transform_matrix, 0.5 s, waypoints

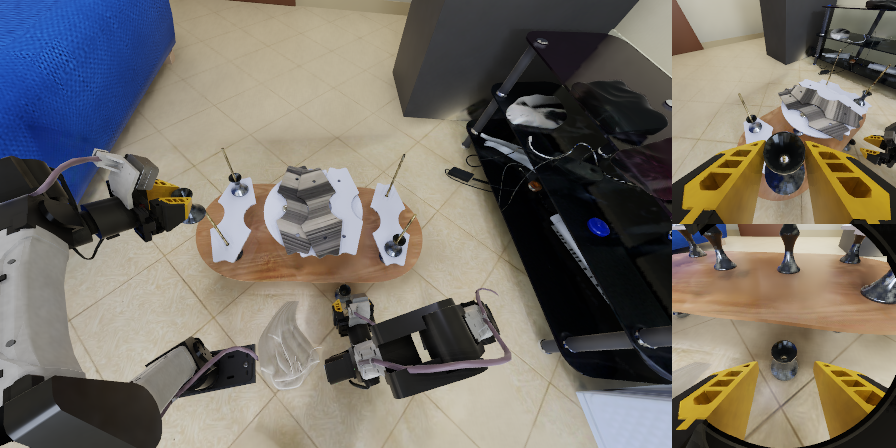R 117 -52 92, 91 2 -40, 2 -100 0, 57. L 293 293 426, 60 -68 -42, -75 -66 1, 36. Camera -31 75 835, 48 -15 -86, -17 -98 8
right matrix: 0.404 0.022 0.915 0.117 0.007 -1.000 0.021 -0.052 0.915 -0.002 -0.404 0.092; gripper: 0.057
left matrix: 0.282 -0.748 0.601 0.293 -0.307 -0.663 -0.682 0.293 0.909 0.008 -0.416 0.426; gripper: 0.036

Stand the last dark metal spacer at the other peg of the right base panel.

right matrix: 0.418 0.029 0.908 0.148 0.018 -1.000 0.023 -0.049 0.908 0.007 -0.418 0.066; gripper: 0.058
left matrix: 0.289 -0.746 0.600 0.305 -0.306 -0.666 -0.680 0.279 0.907 0.013 -0.420 0.426; gripper: 0.000
